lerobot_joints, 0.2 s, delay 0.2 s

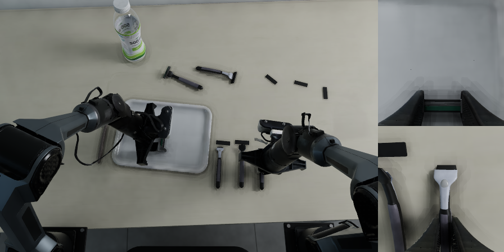R joints 17 94 -31 18 34 9, 193 -206 17, -2 15 -99, -13 -98 -15, 12. L joints -25 115 -55 -48 38 110, 270 60 17, -6 -46 -88, -99 12 0, 38. Camera -6 -13 863, 36 0 -93, -2 -100 -1
{"right_j1.pos": 17.3, "right_j2.pos": 94.4, "right_j3.pos": -31.1, "right_j4.pos": 18.2, "right_j5.pos": 33.6, "right_j6.pos": 9.4, "right_grip.pos": 12, "left_j1.pos": -25.2, "left_j2.pos": 115.0, "left_j3.pos": -55.4, "left_j4.pos": -48.5, "left_j5.pos": 38.1, "left_j6.pos": 110.4, "left_grip.pos": 38}

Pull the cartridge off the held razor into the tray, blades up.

{"right_j1.pos": 17.1, "right_j2.pos": 94.7, "right_j3.pos": -31.3, "right_j4.pos": 18.1, "right_j5.pos": 34.1, "right_j6.pos": 9.3, "right_grip.pos": 28, "left_j1.pos": -25.2, "left_j2.pos": 115.0, "left_j3.pos": -55.4, "left_j4.pos": -48.5, "left_j5.pos": 38.1, "left_j6.pos": 110.4, "left_grip.pos": 50}
